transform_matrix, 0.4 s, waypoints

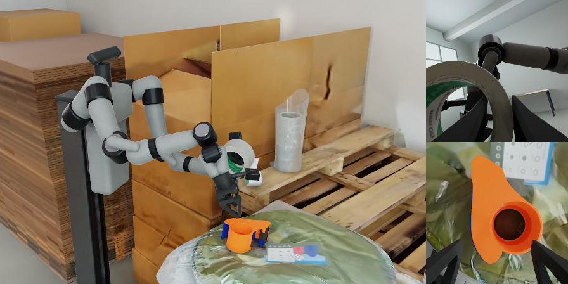R 600 -274 154, 35 17 -92, 38 -92 -3, 68. L 502 -94 258, -13 -79 60, -97 -1 -22, 25. Camera 1008 -1587 874, -32 88 -34, 94 35 0
right matrix: 0.856 0.381 0.349 0.600 0.341 -0.924 0.172 -0.274 0.388 -0.029 -0.921 0.154; gripper: 0.068
left matrix: -0.181 -0.975 -0.131 0.502 0.613 -0.008 -0.790 -0.094 0.769 -0.223 0.599 0.258; gripper: 0.025

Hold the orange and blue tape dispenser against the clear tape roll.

right matrix: 0.856 0.381 0.349 0.600 0.341 -0.924 0.172 -0.271 0.388 -0.028 -0.921 0.154
left matrix: -0.181 -0.967 -0.179 0.492 0.632 0.025 -0.775 -0.097 0.753 -0.254 0.607 0.261; gripper: 0.000
